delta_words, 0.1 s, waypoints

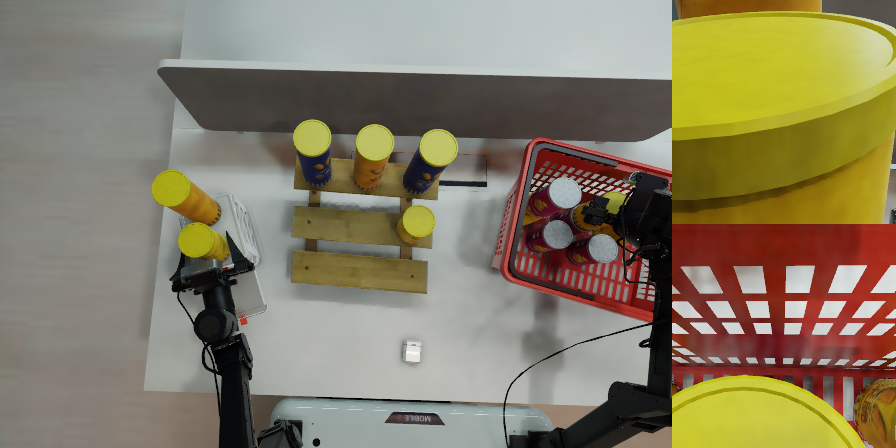R 595 883 201, 16 83 53, 96 0 -29, 67. L -276 855 122, -27 5 96, 96 0 27, 87. Camera 1079, -1 98 19, 100 1 0

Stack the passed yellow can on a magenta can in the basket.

R left 1 down 2 near 2 tipnear 1 open 21 L right 0 cw 1 close 41
